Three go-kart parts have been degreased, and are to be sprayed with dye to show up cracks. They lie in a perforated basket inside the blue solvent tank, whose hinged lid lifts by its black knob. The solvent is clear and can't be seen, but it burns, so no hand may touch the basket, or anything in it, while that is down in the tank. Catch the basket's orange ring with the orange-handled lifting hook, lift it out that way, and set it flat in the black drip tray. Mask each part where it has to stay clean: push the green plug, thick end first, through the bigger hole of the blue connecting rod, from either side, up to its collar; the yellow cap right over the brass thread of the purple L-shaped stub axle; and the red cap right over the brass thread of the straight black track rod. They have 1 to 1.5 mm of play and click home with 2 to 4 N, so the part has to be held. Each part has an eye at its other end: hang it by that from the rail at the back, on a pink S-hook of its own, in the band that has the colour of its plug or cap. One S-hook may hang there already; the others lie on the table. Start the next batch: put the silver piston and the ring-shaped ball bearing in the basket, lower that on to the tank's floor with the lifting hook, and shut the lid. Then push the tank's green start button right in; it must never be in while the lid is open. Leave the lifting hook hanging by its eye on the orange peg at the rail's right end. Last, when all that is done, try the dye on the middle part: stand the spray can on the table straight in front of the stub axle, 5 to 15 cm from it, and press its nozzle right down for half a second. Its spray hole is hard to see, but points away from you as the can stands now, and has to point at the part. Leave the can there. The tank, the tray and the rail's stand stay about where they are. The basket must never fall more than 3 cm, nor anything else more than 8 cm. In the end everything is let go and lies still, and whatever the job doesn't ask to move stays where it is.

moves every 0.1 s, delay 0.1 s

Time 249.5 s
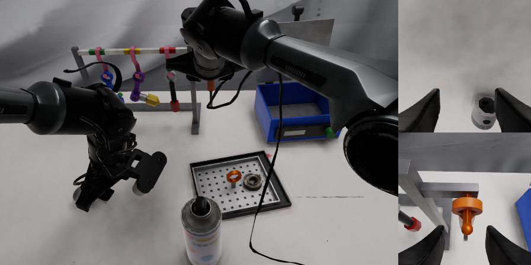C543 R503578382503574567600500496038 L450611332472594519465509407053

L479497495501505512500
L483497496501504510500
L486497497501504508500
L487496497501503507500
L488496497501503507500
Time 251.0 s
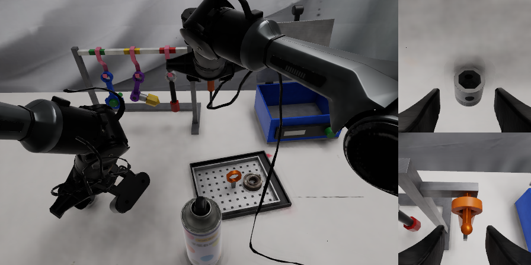C543 R503578381503574567600500496038 L439612330456587524455502411053

hold
hold
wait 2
R500505504 L496507502
R501509508 L493511503500501500500
R501510509 L493512503
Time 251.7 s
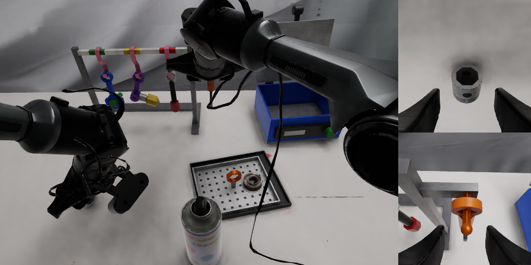C543 R503578382503574567600500496038 L438611330455586524455502411053

R500511509 L494514504
R499510508 L494515505
R498508508 L495515505
R498506506 L497512504
R499506506 L497511503
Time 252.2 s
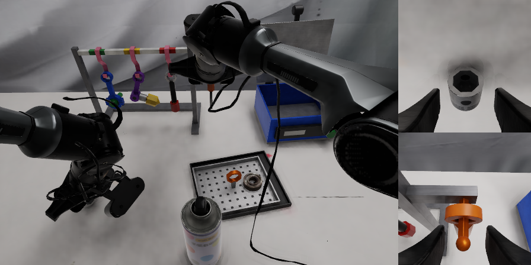C543 R504582385503574567600500495038 L436615331455586525454501411053

R498506506 L497512503
R498507507 L496513503
R498507507 L496513503
R498505505 L498510503
R498503503 L499507502
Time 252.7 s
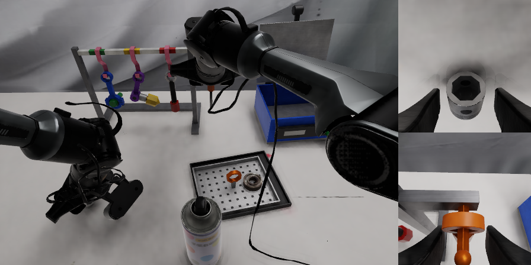C543 R504584387504574567600499495038 L434617332455586525454502411053

R498502501 L500506502
R498502501 L500506502
R498502500500500501470 L500506501500501499470
R498502500500500501470 L500505501500501499470
R499501500500501501483 L500504501500500499483
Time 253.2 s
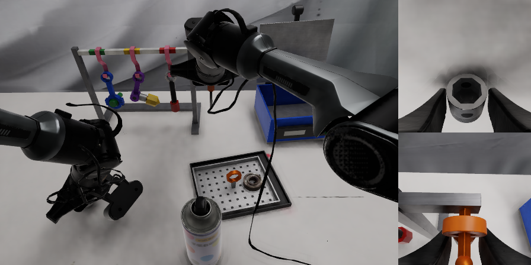C543 R504584387503574567600499496020 L434618332455586525453502412037

R499501499500501500493 L500503501499500499490
R499501499500500500493 L500503500499500499490
R500501499500500500493 L500503500499500499490
L500503500
L499502500
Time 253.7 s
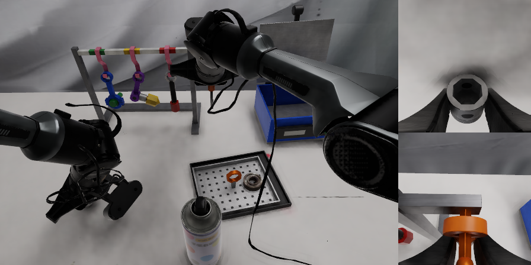C543 R503584387503574567600500495016 L434618332455586526453502412034

L500502499
L500502499
L501502499
hold
hold
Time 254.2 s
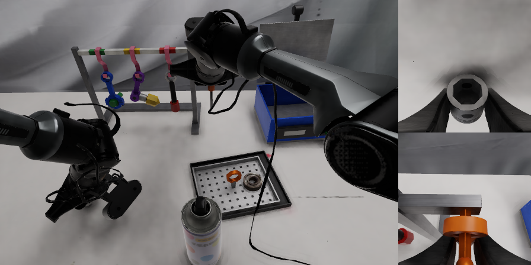C543 R503584387503574568600500496016 L434618332455586526453502412034

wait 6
R500500498 L501491499
R498498496 L500480499
R498497495 L506473499503500498490
R499496494 L511467500507499496490
R499496495 L518468503513499492490
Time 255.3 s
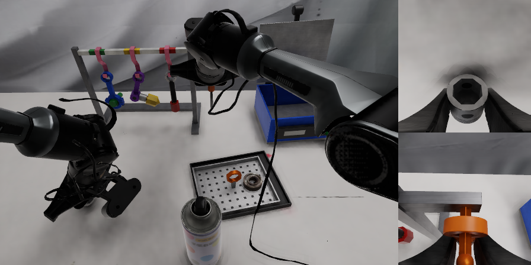C543 R503584387503574568600500496015 L435616332458587525454502411034

R498497497 L523473502517498489490
R499496498 L528478502519498485490
R498496499 L531481503519498483490
R499496499 L532481505518499482490
R499496499 L533481505518499481490
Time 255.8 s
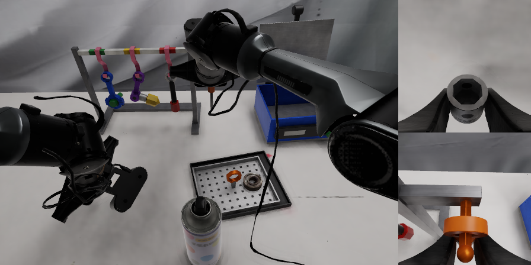C543 R503584386503574567600499496016 L443610332471587539460526412034

R499497499 L533482504516500479490
R499497500 L534482504515500478490
R499497500 L534483504513500477490
R499497500 L534483504511500476490
R499497500 L535485502508501476490
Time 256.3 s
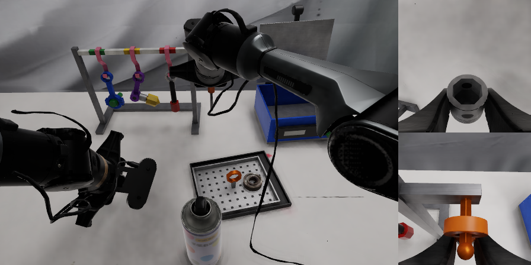C543 R503584385504574567600499495016 L455607333494584554473550418034

R499497501 L535486500506502475490
R499498501 L534487500504502475490
R499498501 L533487499502501475490
R499498501 L534486500501502475490
R499498501 L535486501500503475490
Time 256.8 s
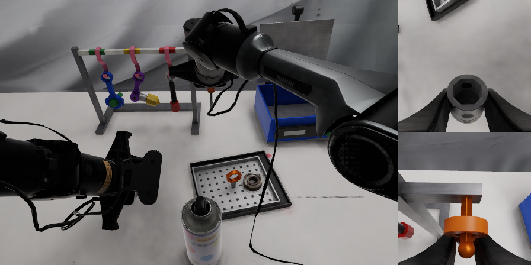C543 R503584385504574567600499495016 L469605333524579556492559420034

R500498501 L534488502498503475490
R500498501 L533490502497503476490
L532490503495502476490
L532489505494503477490
L533488505493504477490
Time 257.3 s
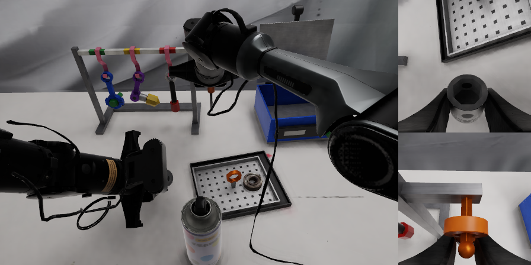C543 R503584385504574567600499495015 L479605334547572550507554416034

L534488504491505478490
L534489502489505479490
L533490501488506480490
L532491501487506482490
L530491500486506483490
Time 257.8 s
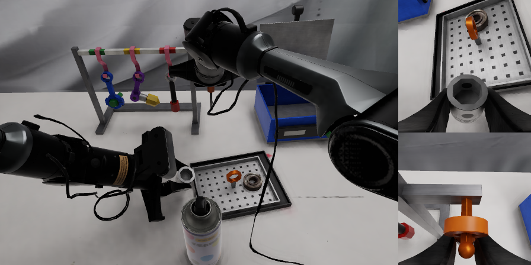C543 R503584385503574567600500495015 L491606335568564536516535408034

L522490500490505488490
L520490500491505490490
L519491500492505491490
L519491501491504491490
L515491500494503493490
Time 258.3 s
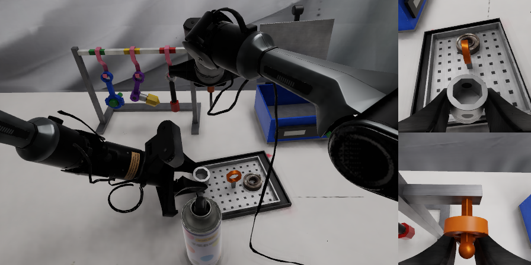C543 R503584385503574567600500495015 L499608335579557521515516402034

L513490500495503494490
L512490500496504495490
L513490501495504494490
L513490501495504494490
L513490501495503494490
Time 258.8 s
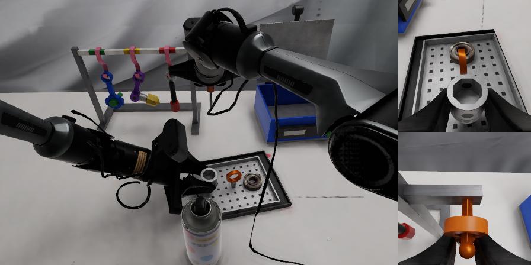C543 R503583385503574567600500495015 L502609335583554513512505401034

L510489500497502496490
L507489500
L505488500
L505488501502502499490
L505488501503502499490
